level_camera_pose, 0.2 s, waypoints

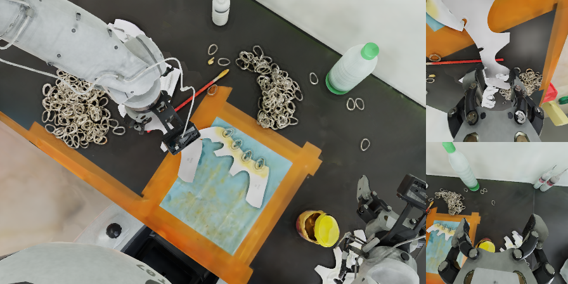R 327 716 20, 38 57 72, 88 0 -47, 120. L -134 854 182, 0 99 -14, -78 -9 -62, 49. Camera 927, 0 99 15, 100 0 0
R582679255538557572588500453120 L466714295500599486422491438049

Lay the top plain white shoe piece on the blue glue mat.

L470714287501599485424491436006
